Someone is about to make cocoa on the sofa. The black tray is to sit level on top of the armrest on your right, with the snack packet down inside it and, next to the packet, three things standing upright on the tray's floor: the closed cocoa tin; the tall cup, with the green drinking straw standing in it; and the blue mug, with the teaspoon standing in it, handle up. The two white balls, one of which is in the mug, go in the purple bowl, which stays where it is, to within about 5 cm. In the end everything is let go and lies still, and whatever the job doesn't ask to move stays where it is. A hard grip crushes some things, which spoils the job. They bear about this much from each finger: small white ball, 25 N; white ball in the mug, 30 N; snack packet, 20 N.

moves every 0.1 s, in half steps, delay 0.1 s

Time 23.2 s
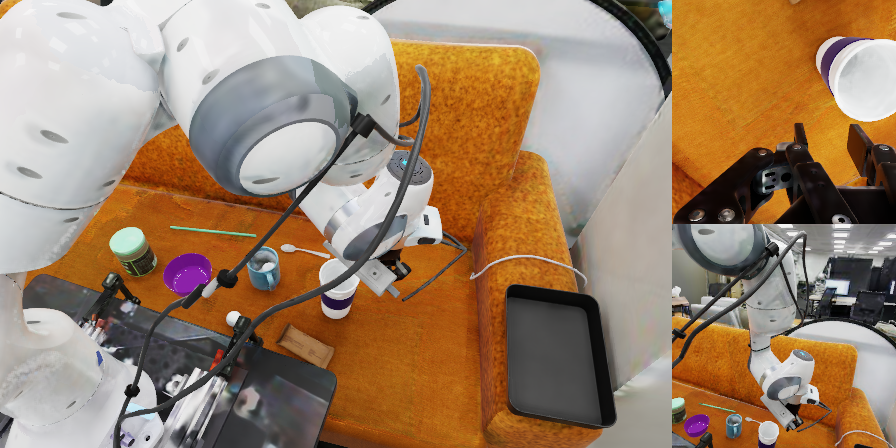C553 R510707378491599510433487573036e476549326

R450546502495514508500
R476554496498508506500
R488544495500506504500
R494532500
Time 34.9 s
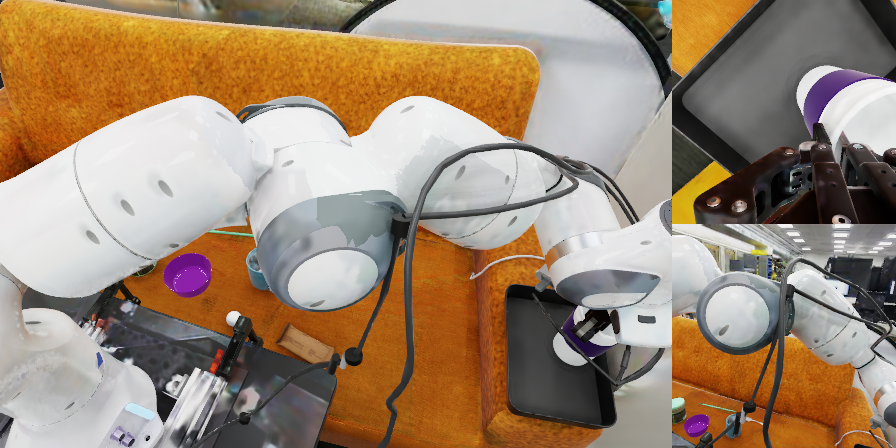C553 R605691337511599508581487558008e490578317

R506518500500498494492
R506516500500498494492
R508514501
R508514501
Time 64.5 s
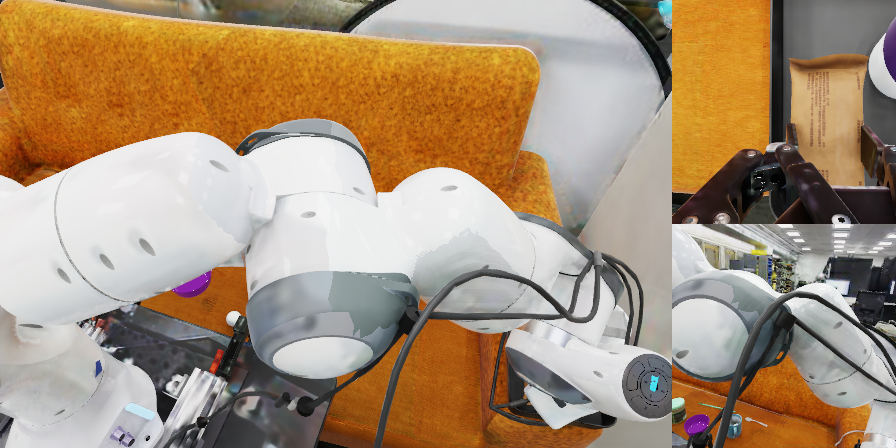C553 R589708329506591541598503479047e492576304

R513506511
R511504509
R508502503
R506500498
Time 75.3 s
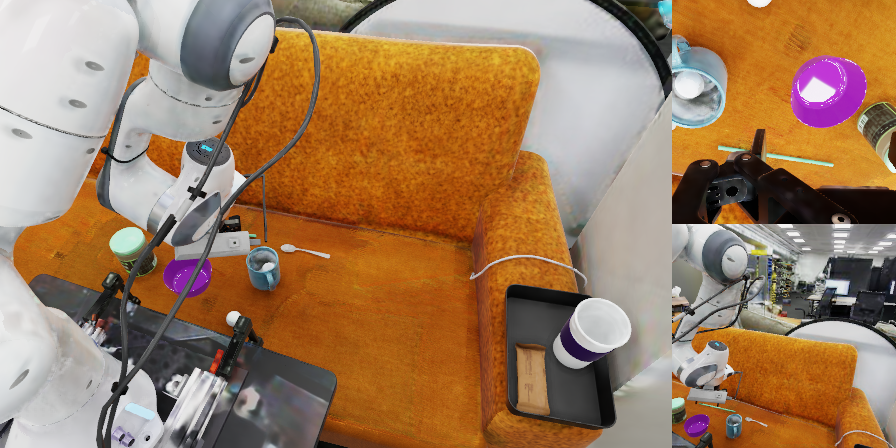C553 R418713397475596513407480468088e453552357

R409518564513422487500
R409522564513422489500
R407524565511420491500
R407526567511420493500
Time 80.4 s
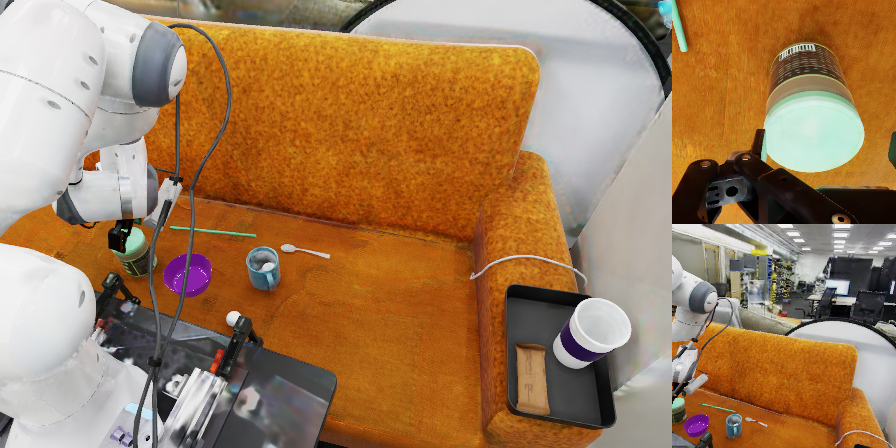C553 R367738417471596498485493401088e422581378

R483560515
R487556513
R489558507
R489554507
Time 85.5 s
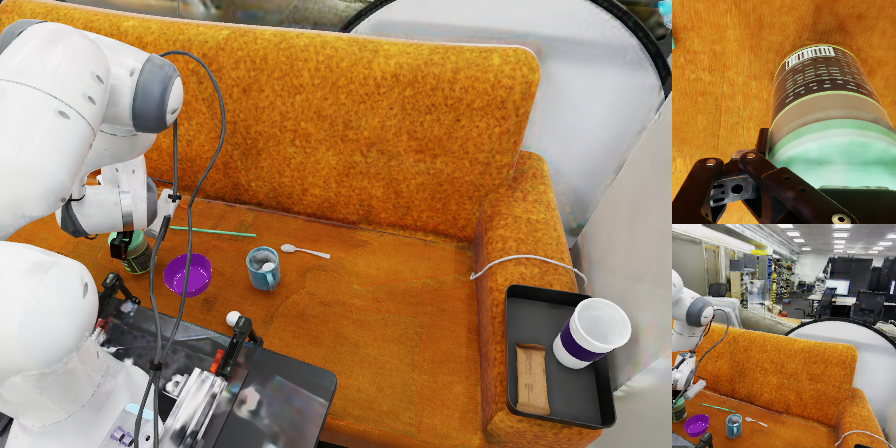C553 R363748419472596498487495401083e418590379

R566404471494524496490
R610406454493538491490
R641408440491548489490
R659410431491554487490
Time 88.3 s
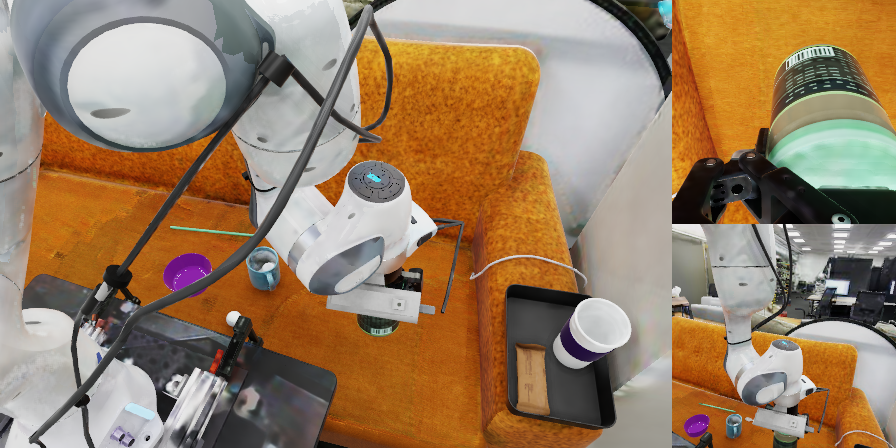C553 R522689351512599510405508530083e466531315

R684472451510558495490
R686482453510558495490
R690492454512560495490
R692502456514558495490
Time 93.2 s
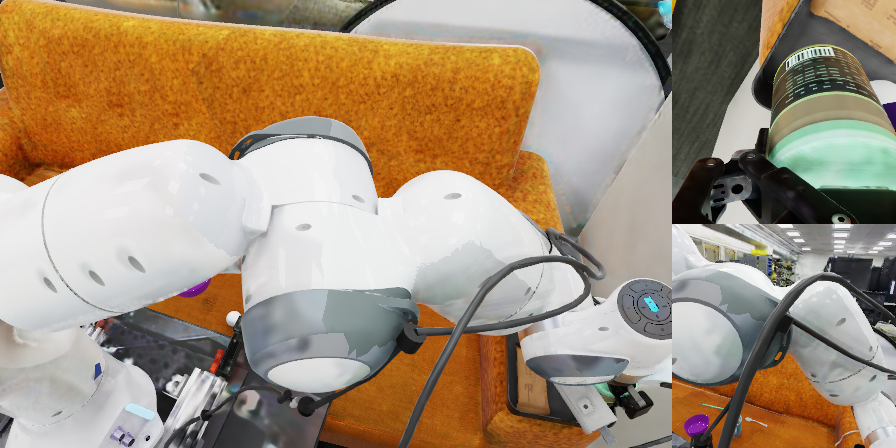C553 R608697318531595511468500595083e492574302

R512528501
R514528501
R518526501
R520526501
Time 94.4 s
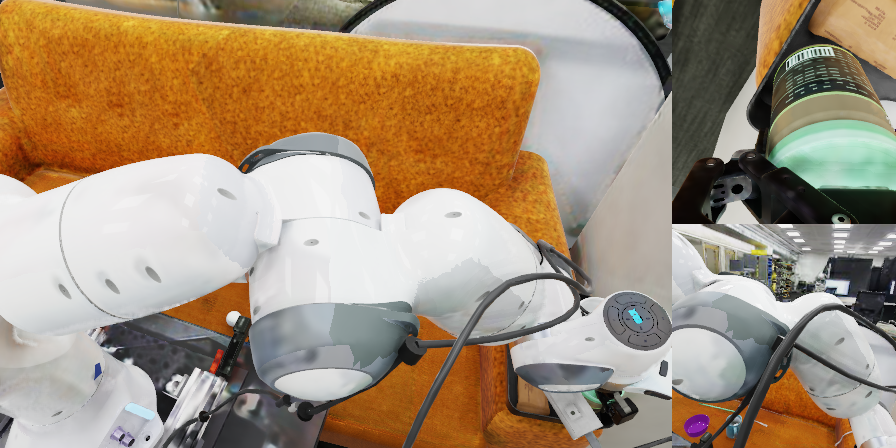C553 R606704318530595510468499595083e493579302

R524526504500498494490
R524526504500498494490
R524524504500498494490
R524520504500498494490
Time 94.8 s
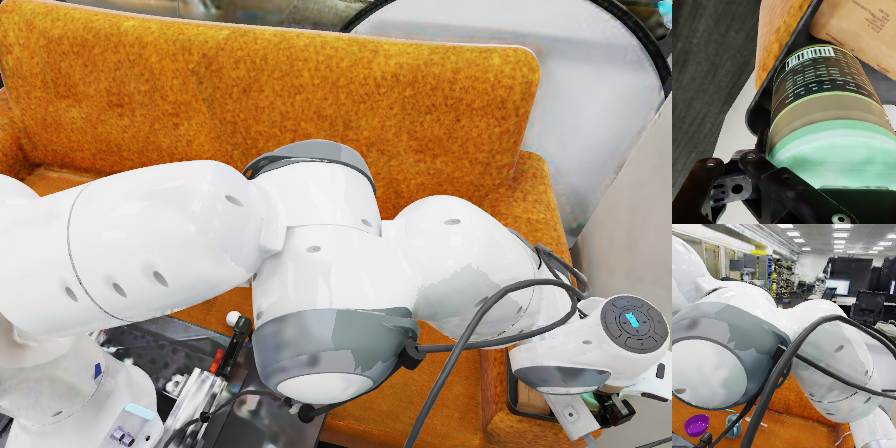C553 R606706318529595510468499595083e493580302

R524516504500498494490
R524514504500498494490
R524512504500498494490
R522510504500498494490
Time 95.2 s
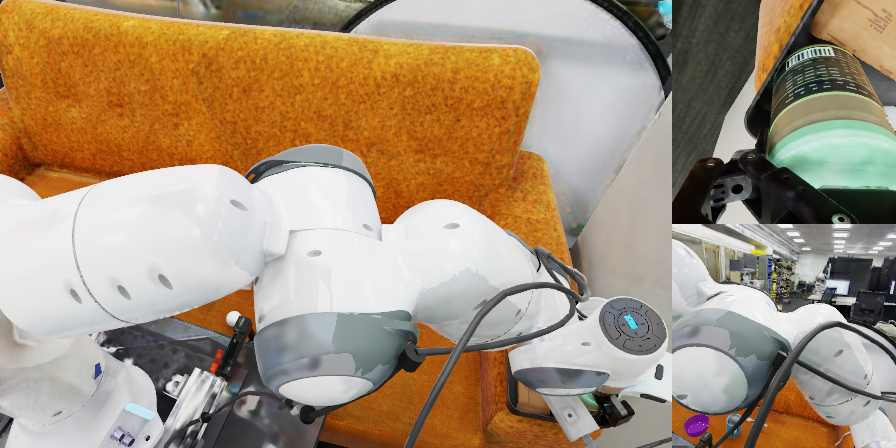C553 R607708318530595511468499595083e493582302

R518504503500498494490
R514500501
R508496501
R504494500
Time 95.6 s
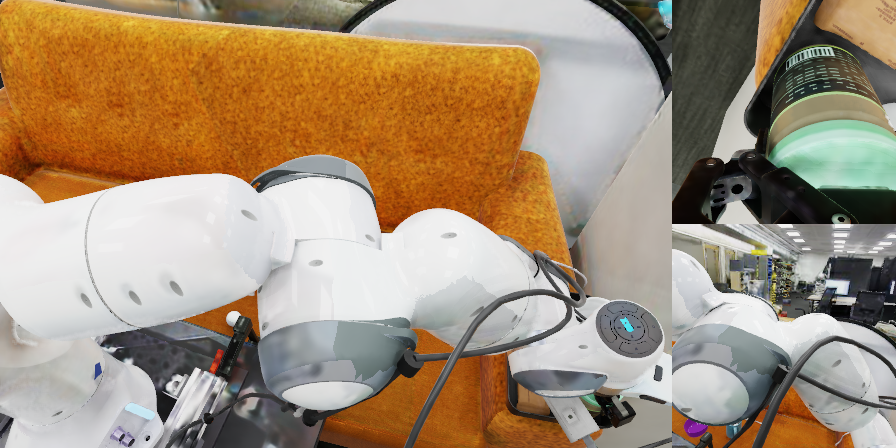C553 R609709318532594511468500595083e493585302

R500494500
hold
R496498500
R496500498
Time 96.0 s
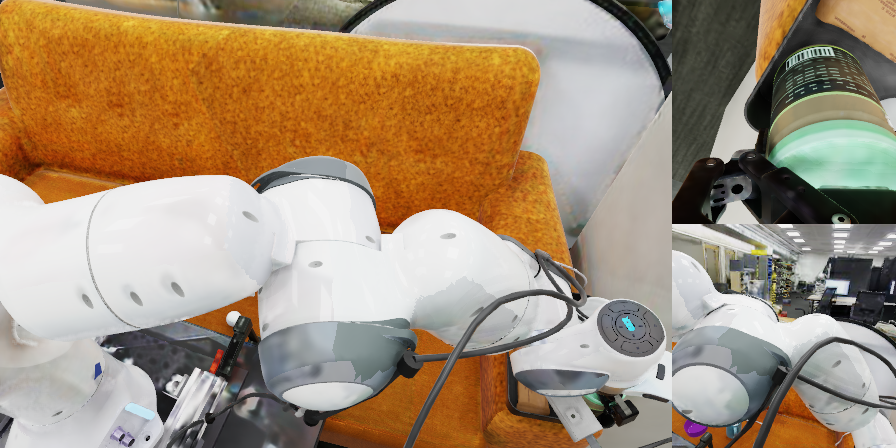C553 R610709319533594511468500595083e493586302

R496500498
R496500498
R494500498
R494500500
R494500500
R494500500
R494500500
R496500500
hold
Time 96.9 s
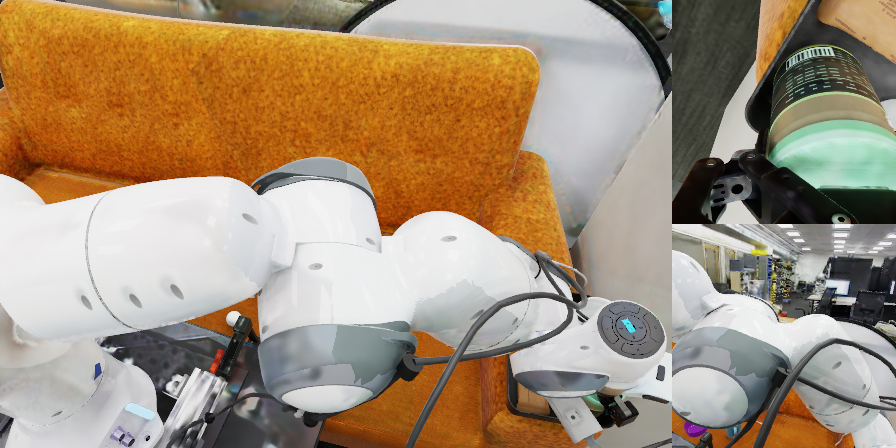C553 R610709318532594511467500595083e493586302

hold
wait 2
R498496500500500500514
R498496500500500500505
R498496500500500500505
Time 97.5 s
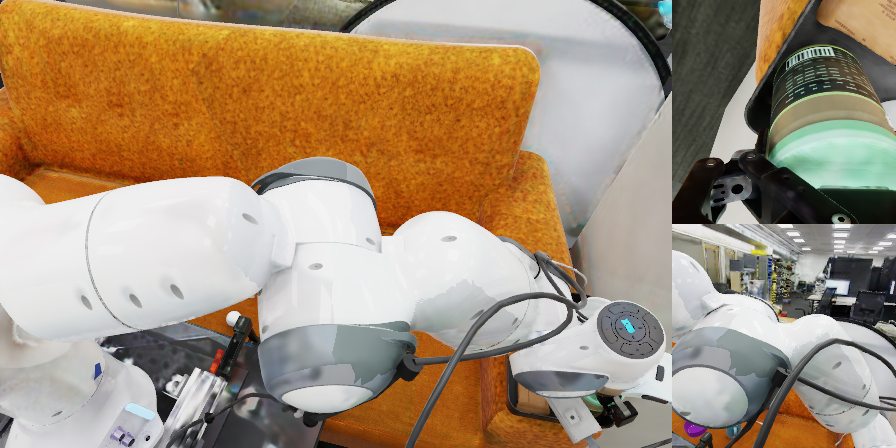C553 R610709318532594511467500595085e493585302

hold
R496502500
R494506498
R496508498
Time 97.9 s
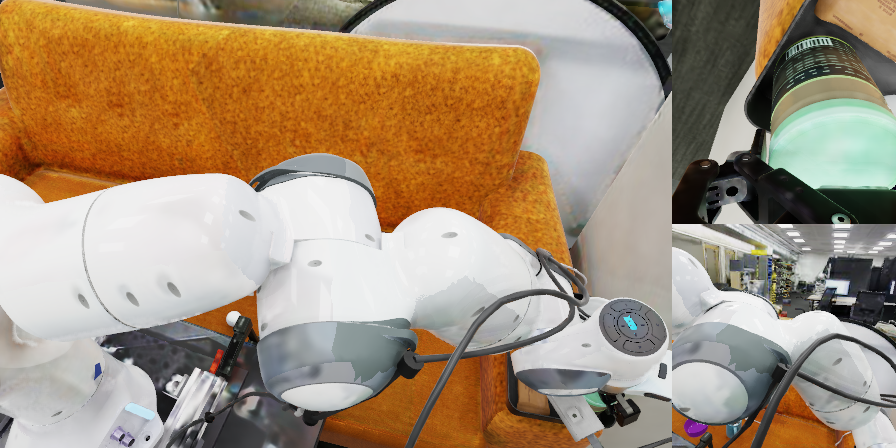C553 R610708319533594511467500595088e493585302

R496508498
R498506498
hold
hold
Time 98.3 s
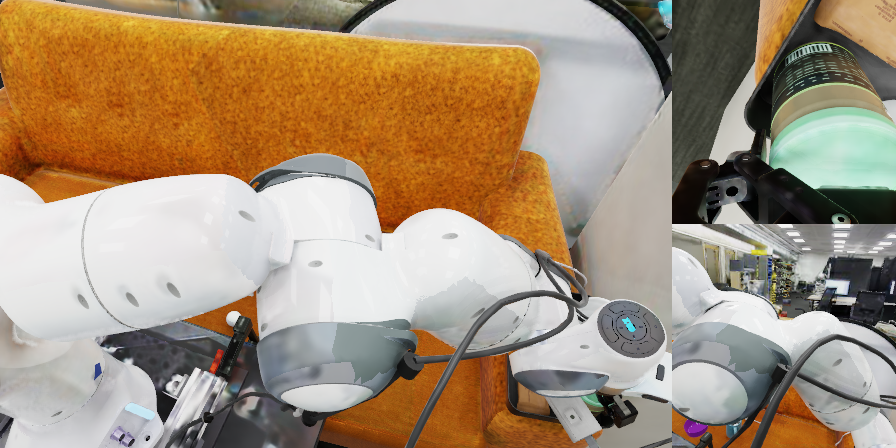C553 R609708318532594511467500595088e493584302

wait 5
R500492500
R496480498
R488460495
R480440493
R471418490
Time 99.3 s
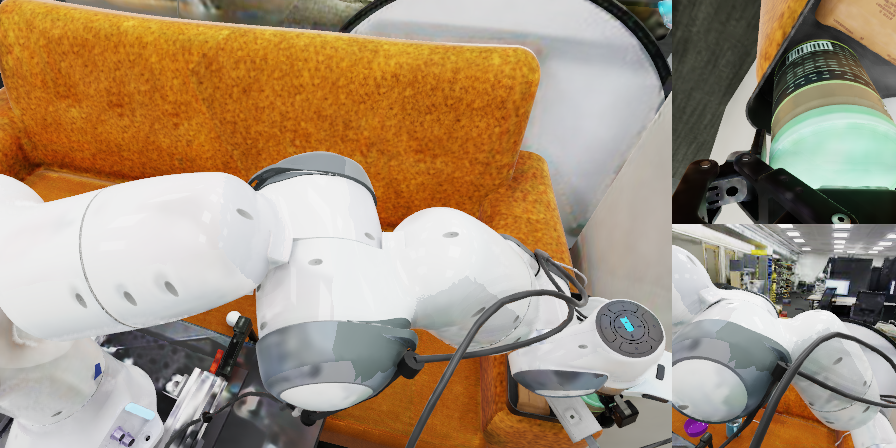C553 R609707318533594511468500595088e493582301

R463406489
R448400494
R438400499
R410408519500504502500
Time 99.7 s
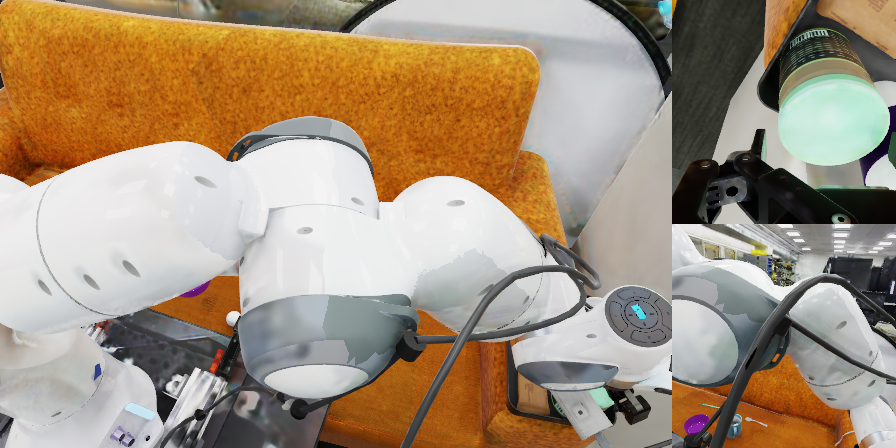C553 R607694317534593511468501595088e490569301

R389414538498508500500
R364422556498512498500
R347424569498516498500
R332426572498520498500
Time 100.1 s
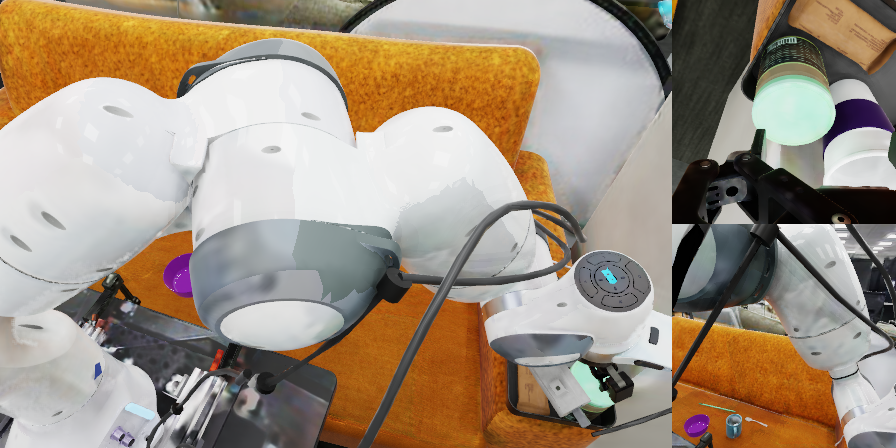C553 R596685323537592510468502595088e485555304

R324424569498522496500
R323436567498524494500
R325448563498524494500
R331468562498524494500
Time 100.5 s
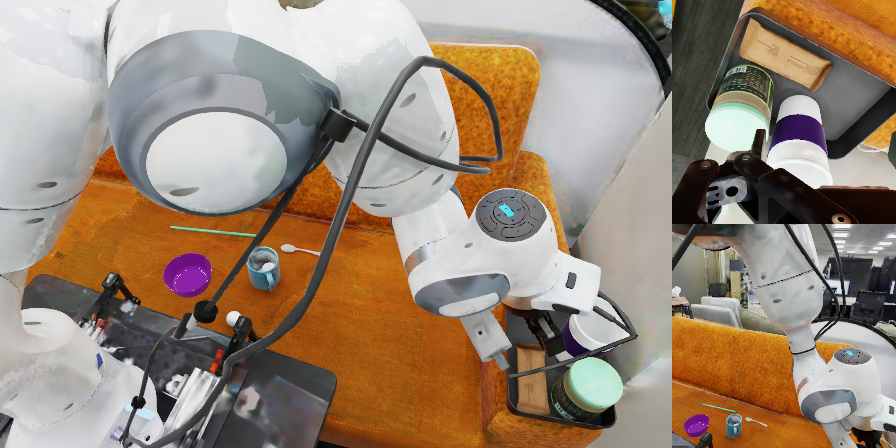C553 R571676338541591506474505596088e472540319

R339482560501524492500
R345498561501524492500
R347510561501524490500
R351524563501524490500
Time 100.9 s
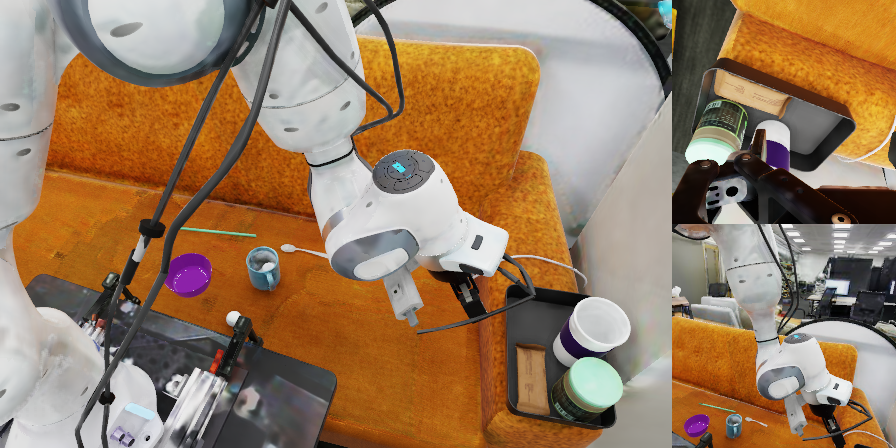C553 R550677348544590502481507598088e460535333

R355534566501522488500
R359546568501522486500
R365556566501522486500
R371562565501522484500
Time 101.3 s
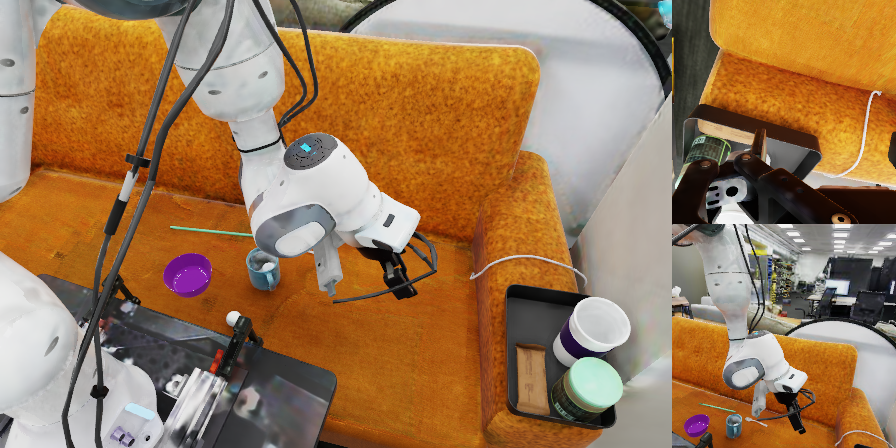C553 R526683360548588499488507599088e446537350

R375564567501522484500
R385562566501520484500
R395560566501520484500e321598591
R415552564503518484500e318598569
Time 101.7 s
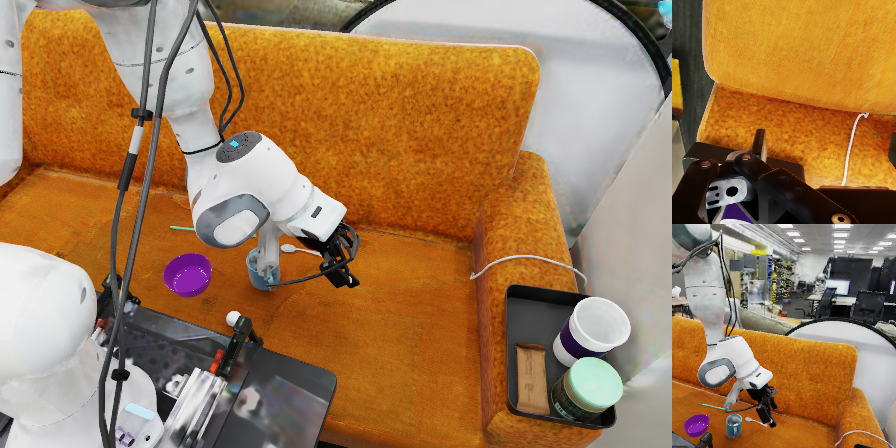C553 R503692370552585495496509600088e426547365

R431548561503518486500
R454538551503514488500
R471530544505514490500
R481524541505512490500
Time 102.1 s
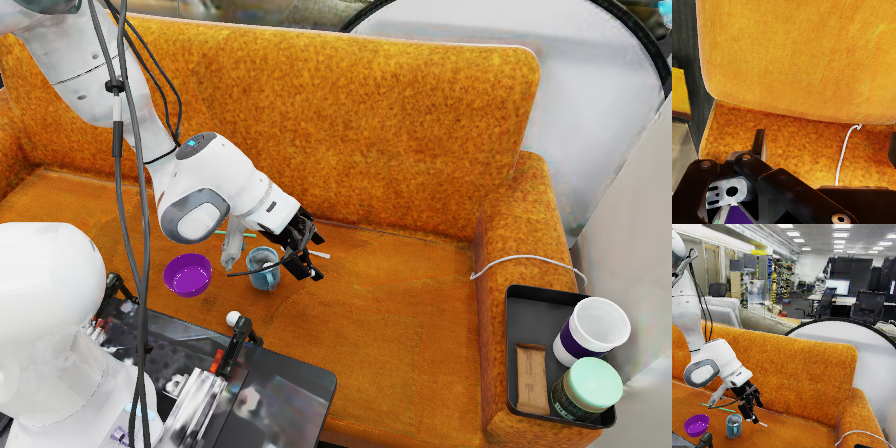C553 R489698377556582491500510599088e400558372

R483522537507512492500
R467528546507512492500
R448536554507514492500e335608452
R421546570507514488500
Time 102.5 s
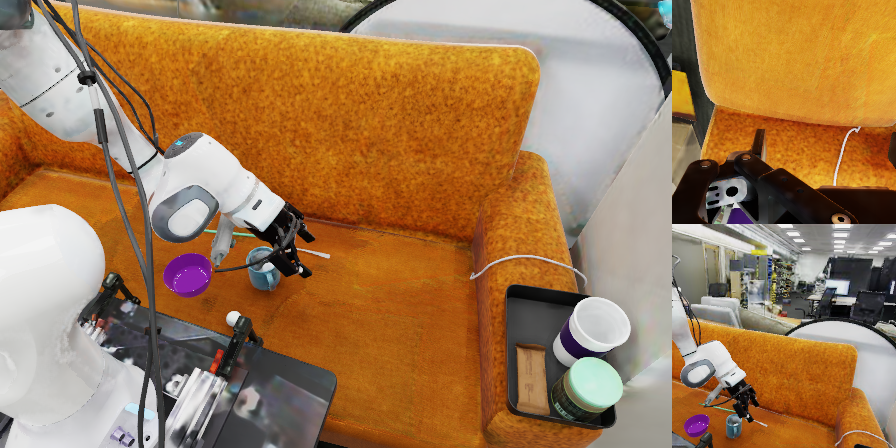C553 R483702380557581489504510599088e382568370

R402552583507514484500
R385560594505514480500
R379566597506514478500
R378568601506516476500
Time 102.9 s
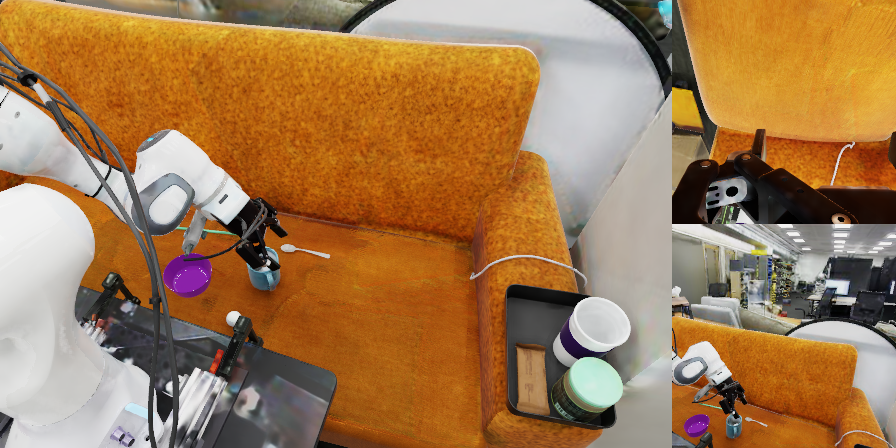C553 R466710389559580486510510599088e357582357

R380568603508516478500
R382570604507516480500e471592454
R384570604507516482500e497576482
R413578586505516486500
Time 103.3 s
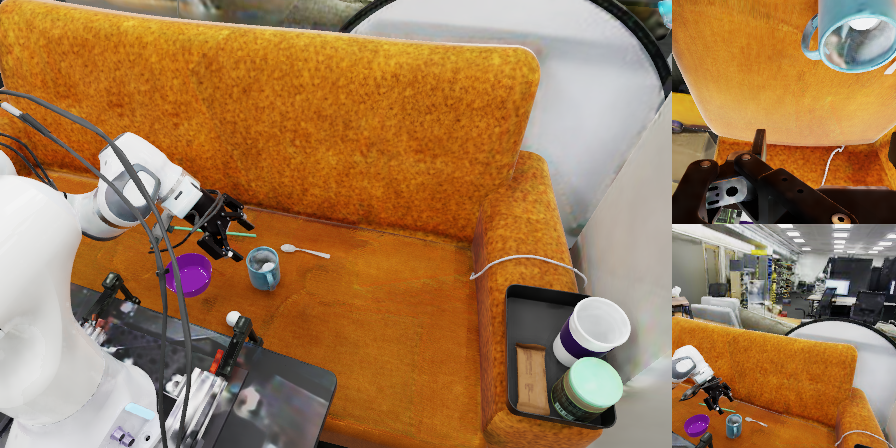C553 R443721402566573484516507598088e345599343

R441582572505516490500
R481578547505512492500
R510574531504510494500e545544547
R517552519502508496500e539524543
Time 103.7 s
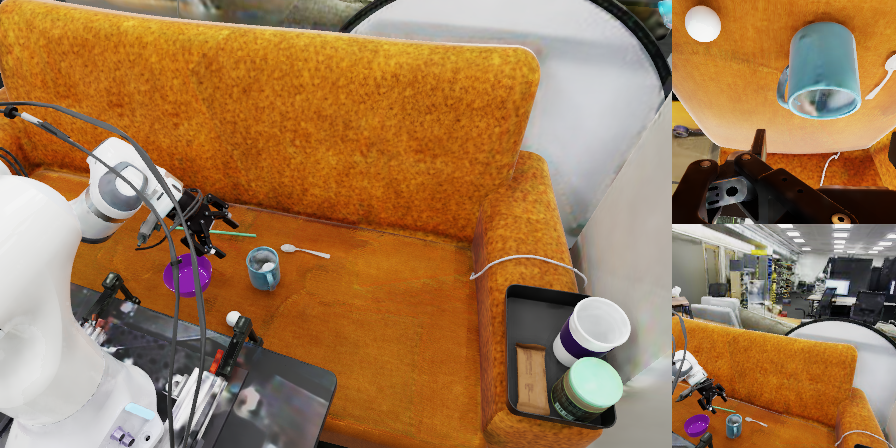C553 R437731409569570482519505598088e347606344

R507536517504508500500
R493520520506506504500
R482512521506506504500
R479510516504504504500
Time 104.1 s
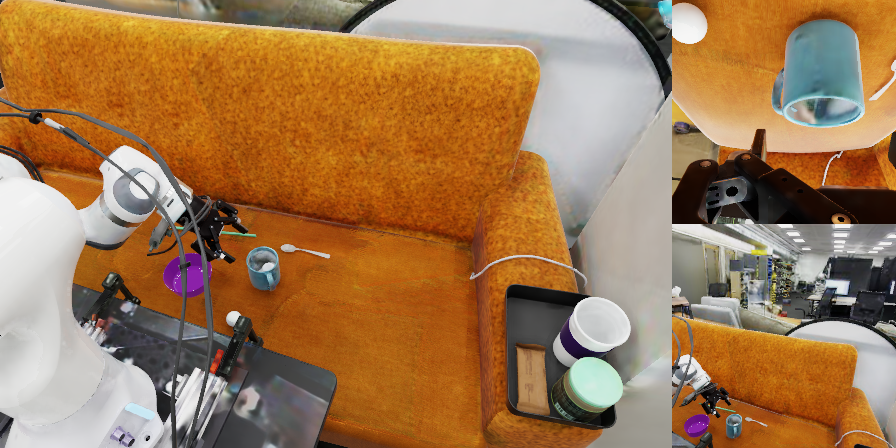C553 R440734409570569481521506598088e350609347

R479510514504504502500
R485508511504504502500
R492504505
hold
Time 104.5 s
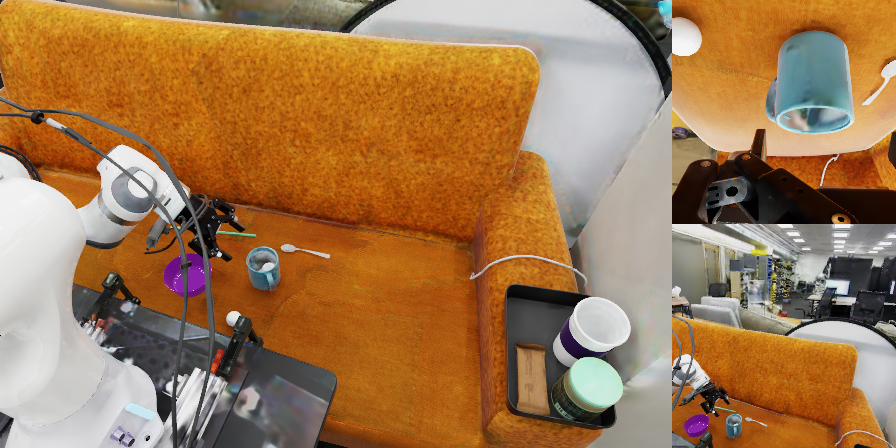C553 R438735411569570482521504598088e350609347

hold
R498500496
R496498496
R496498496
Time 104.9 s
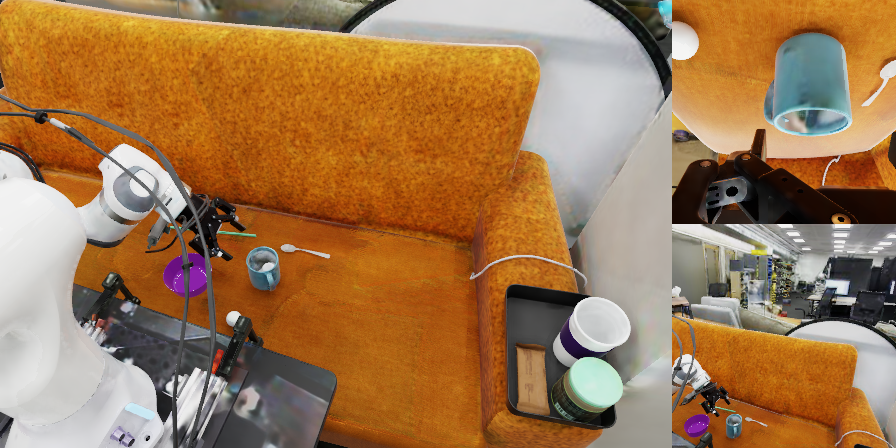C553 R438736411569571482522503597088e350609348

R496498496
R496496496
R498496498
hold
hold
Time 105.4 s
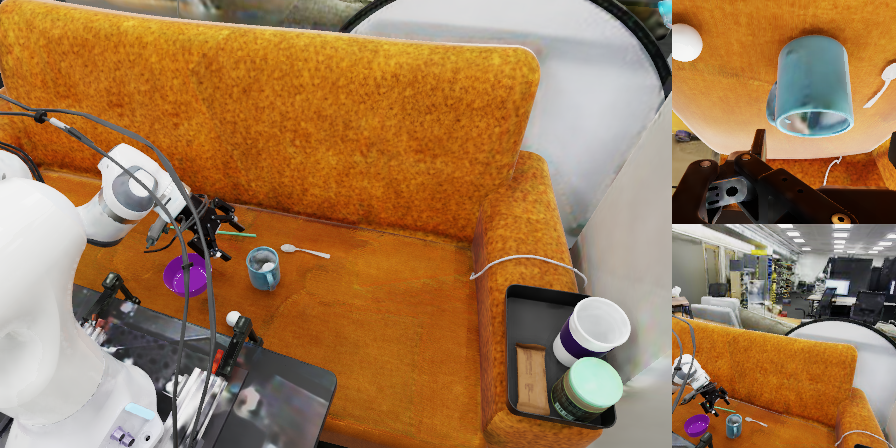C553 R437736411568571481522504597088e350608348

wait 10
R510512499
R520524495502500502500
R533538492e528508530
R543552493e539514539
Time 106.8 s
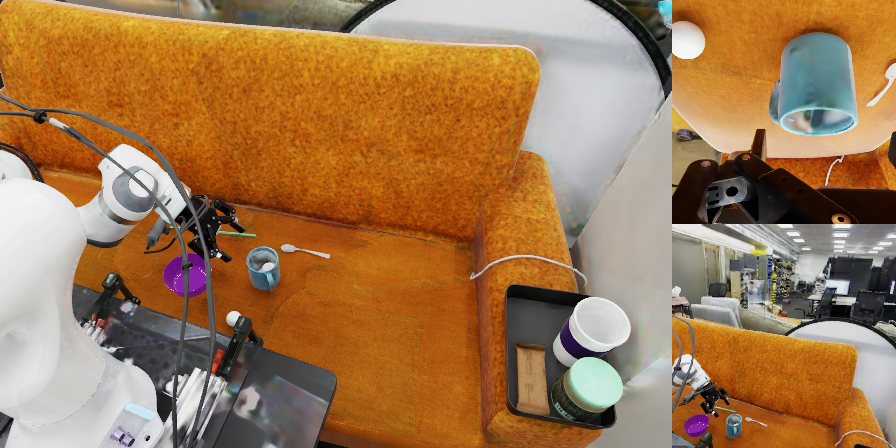C553 R438736409568570481523505597088e351609349

R548558496
R548560498504500504500
R544560503506500504500
R542562505e552532536
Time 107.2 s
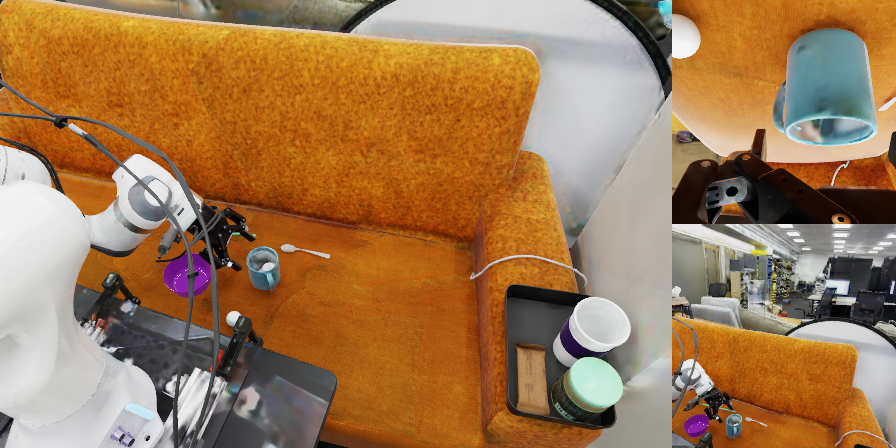C553 R445742407568571480524505597088e356610353

R531554508e546526533
R529552508
R527548510
R525546508
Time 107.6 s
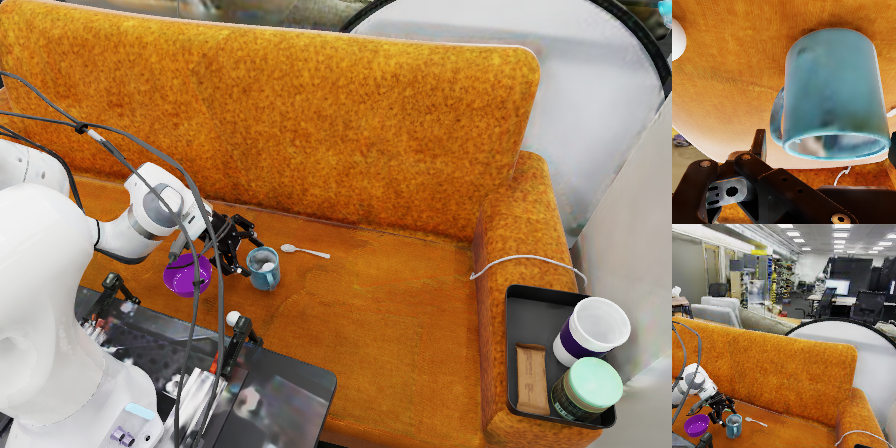C553 R449746406567571481523504597088e360611357

R524544506e538524523
R522544506e540522523
R522544506
R520542505
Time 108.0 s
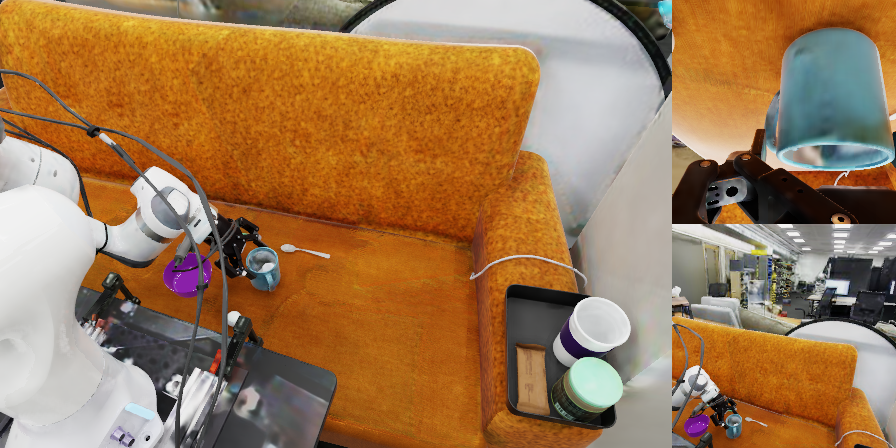C553 R451748406568571481523504597088e362612359

R520540505
R518538505e537518519
R516534507e533518516
R512532507
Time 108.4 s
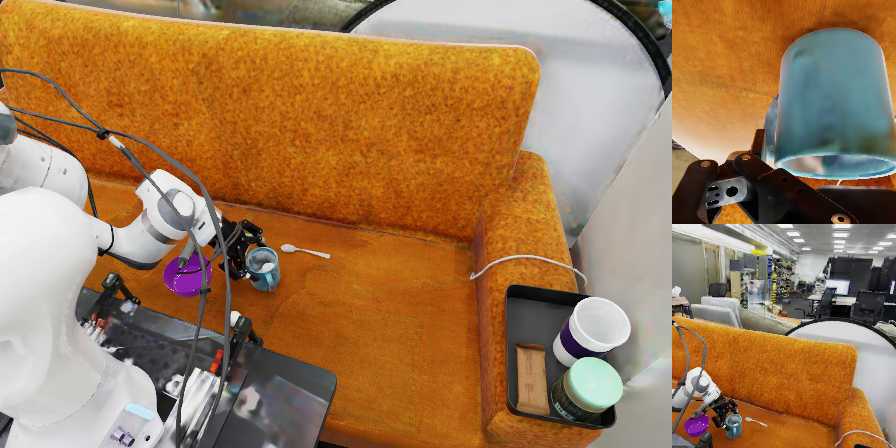C553 R453750405568571481523504597088e365612360

R508526507
R505524508
R504524506
R506522504
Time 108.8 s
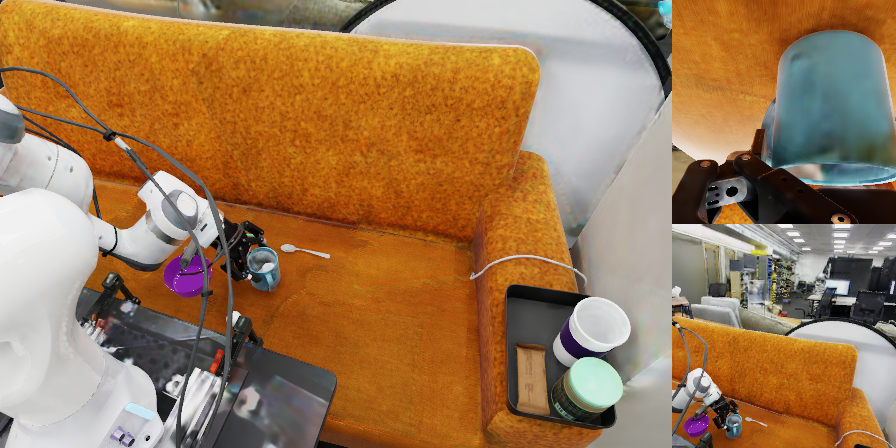C553 R453752406567572482523504597088e367613362

R508516503
R506510502
R504506502500500498460
R500502502500500498460
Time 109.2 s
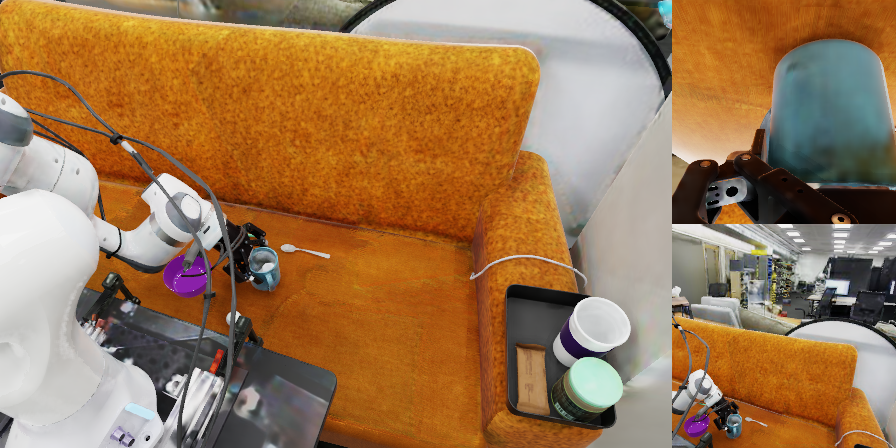C553 R454754406567572482523503597086e368614362

R498498502500500498460
R498498500498500498460e504494504
R498498500498500498460e504494504
R498498500500500500460
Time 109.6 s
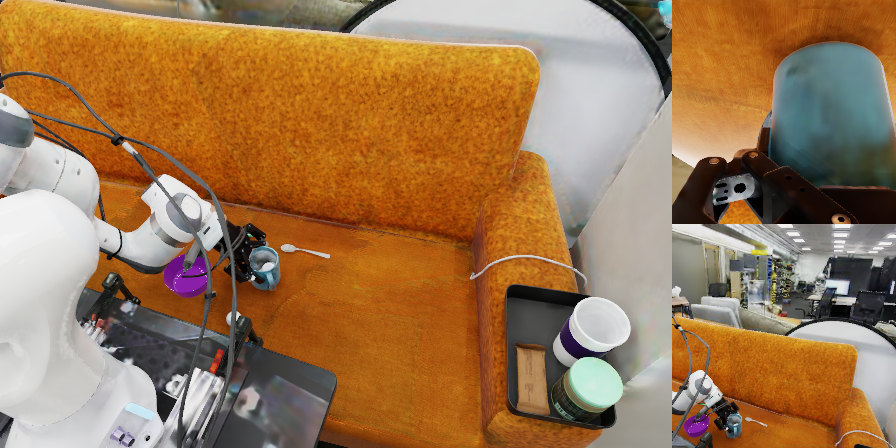C553 R454754406568571483522503598081e369615362

hold
hold
hold
hold
hold
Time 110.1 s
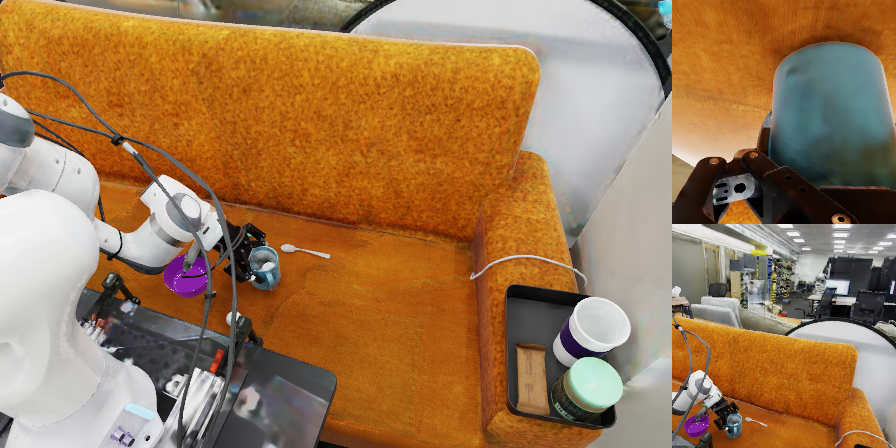C553 R454754406568571483522503598081e369614362

hold
hold
hold
hold
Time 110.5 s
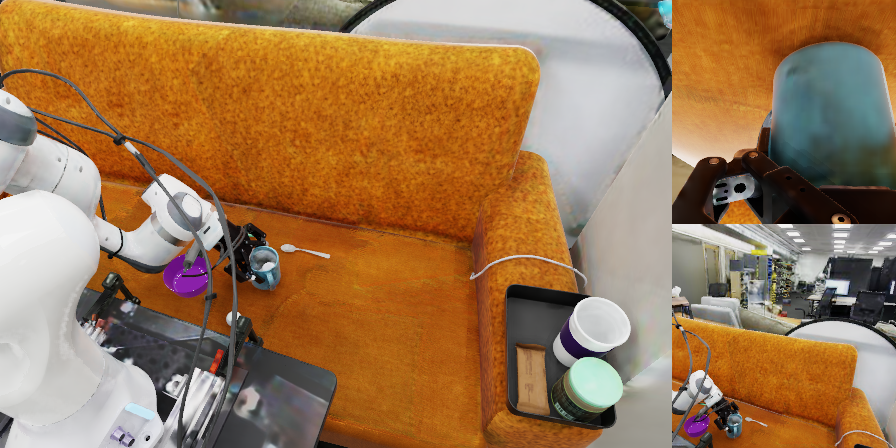C553 R454754406567572482523503597081e369614363

hold
hold
hold
hold
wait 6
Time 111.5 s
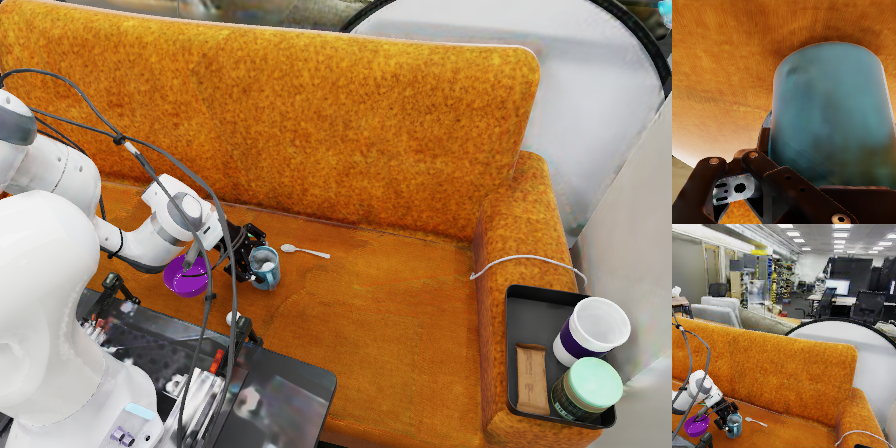C553 R454754406567572483523503597081e369614363

hold
R502498498
R502498498
R502498498
R502484498
R504470498
R502446500
R500424502500502502490
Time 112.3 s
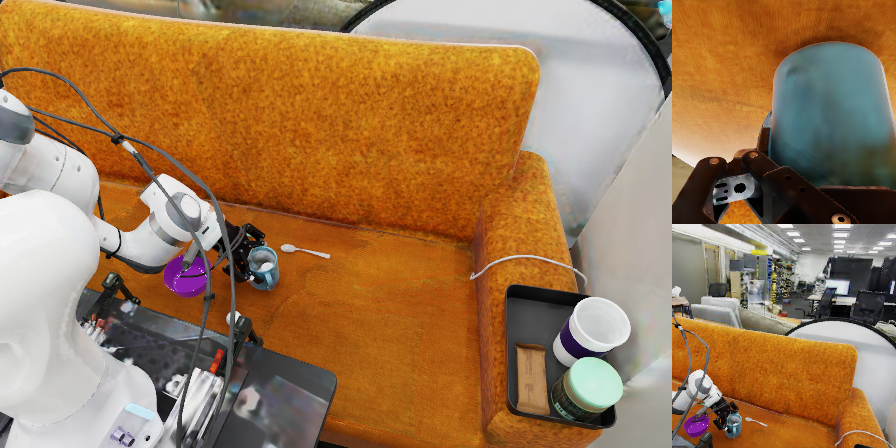C553 R454753406567572483523502597081e368611363

R480414505501504510490e494398522
R464412505503506518490e506376529
R434422503505512534490
R408436499508518549490
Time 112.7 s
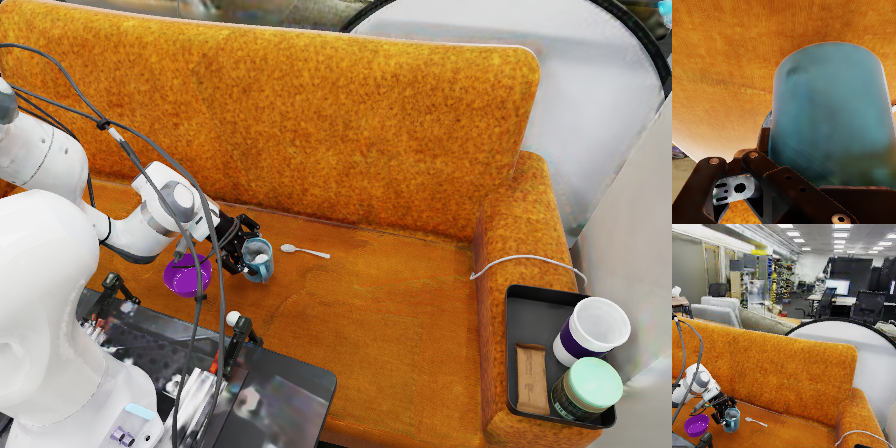C553 R450745407564575483524501597081e368602365

R384448499510524561490
R369452502511528567490
R361456506511532571490
R359458508511532573490
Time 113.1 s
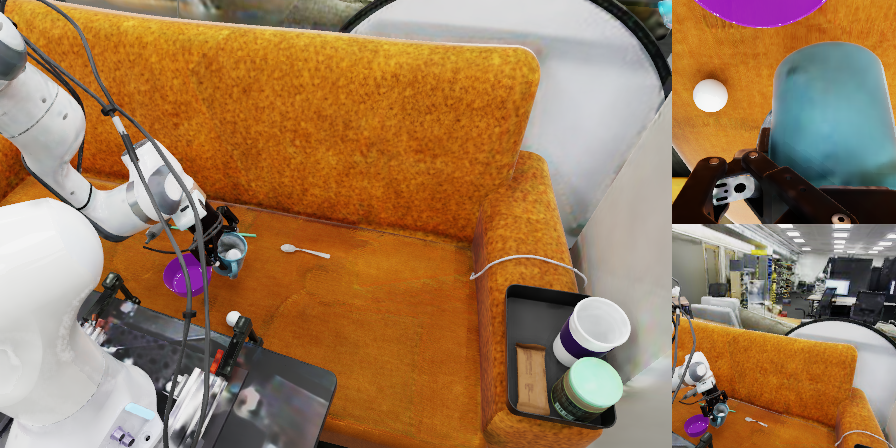C553 R431740407539590482534504594081e377582371

R367468508509532569490
R379476507507530565490
R395490504506528559490
R406502501504526552490
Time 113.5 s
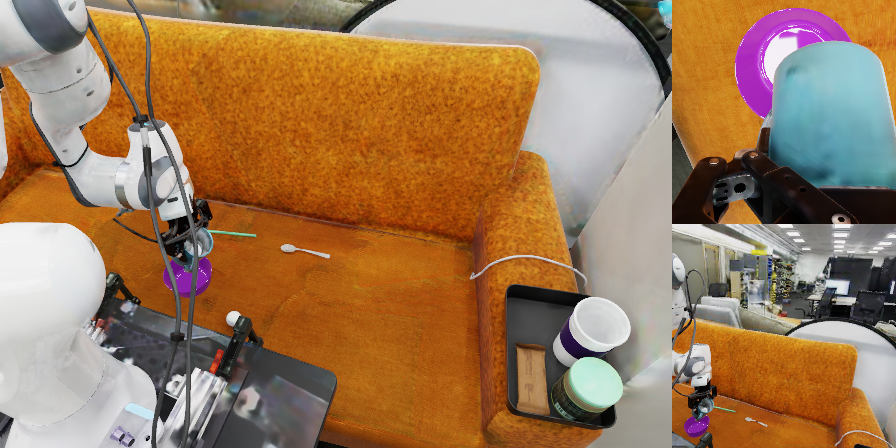C553 R408736408502599483544514588081e398569375

R418518498503524546490
R426528497501522542490
R436540495501520540490
R444550496501518540490
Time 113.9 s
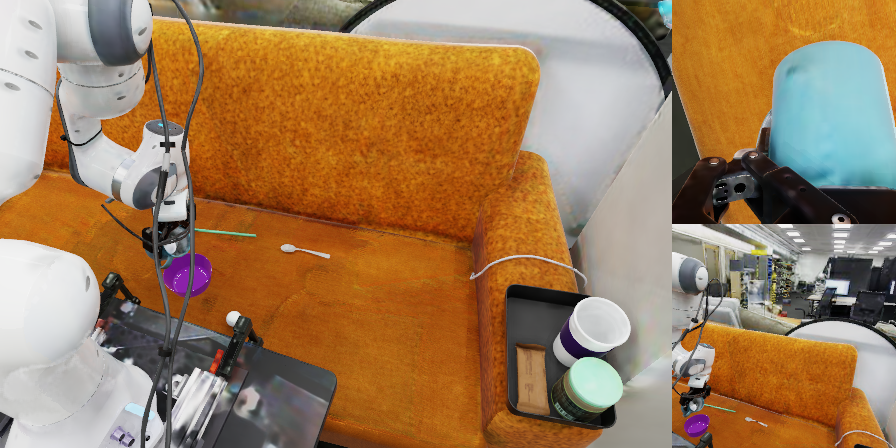C553 R394735409477596486549524584081e417568376

R464556499505516544490
R480558503508514549490
R500558502514512553490
R514556501518510557490
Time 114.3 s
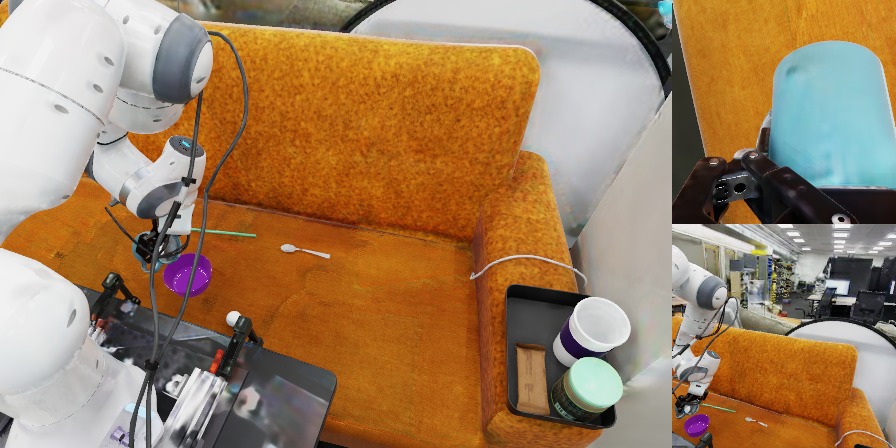C553 R388739407454589491546532583081e438578373

R516554499520508562490
R512550497521506566490e651642405
R506546498523506568490
R500544500523506568490
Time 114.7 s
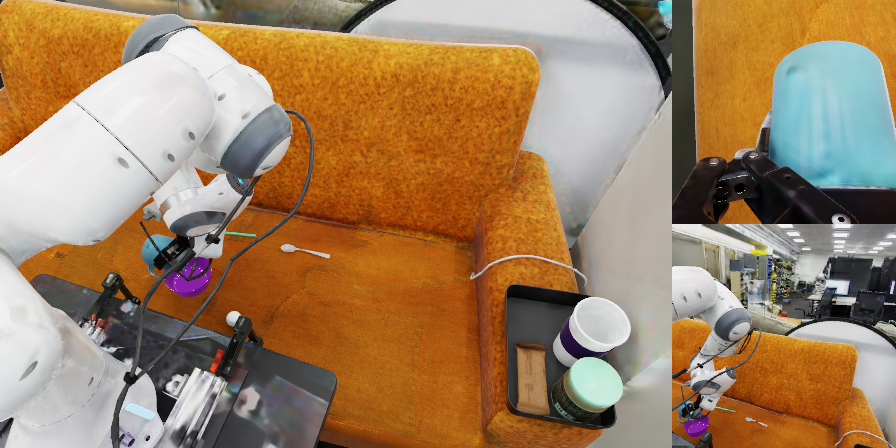C553 R393742406431573500537535586081e461593362

R496540502523506568490
R494536502523504566490
R492534501522504562490e508630444
R492530501520504556490e487620463
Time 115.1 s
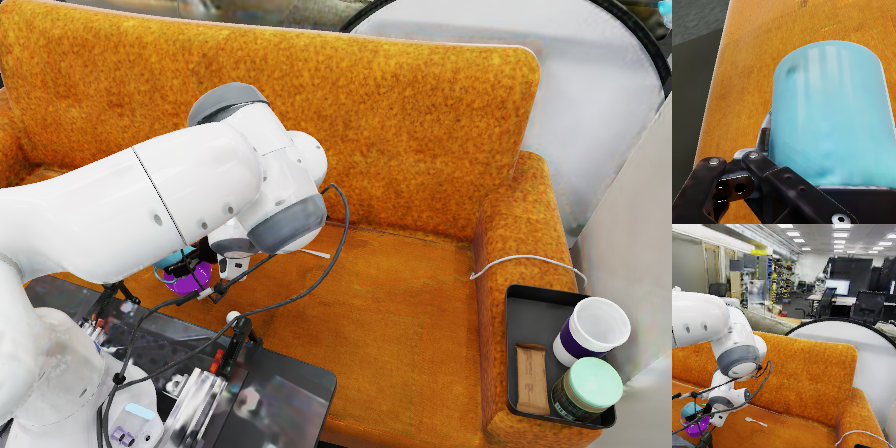C553 R396744405413548507526534590081e472607350

R490530501515504545490
R490528499509504537490
R488526497504504526490
R486526495501502516490
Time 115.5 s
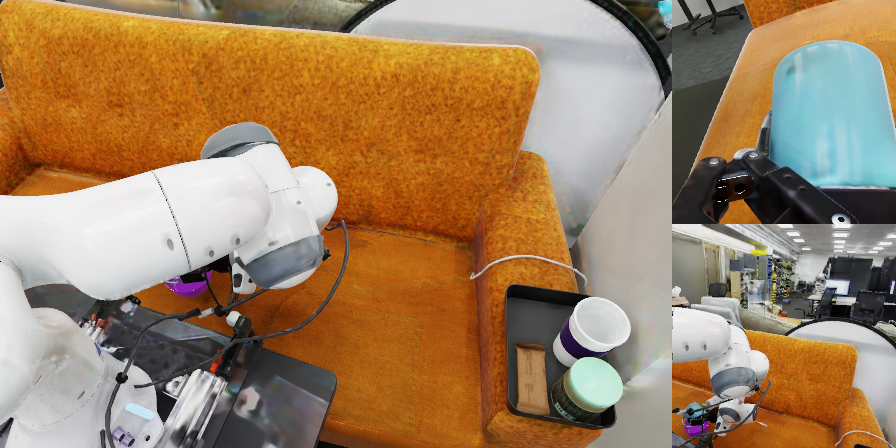C553 R397744406406532511522531593081e472616346

R484522495499500510490
R484518493497500508490
R485518489495502508490
R487518487495502508490
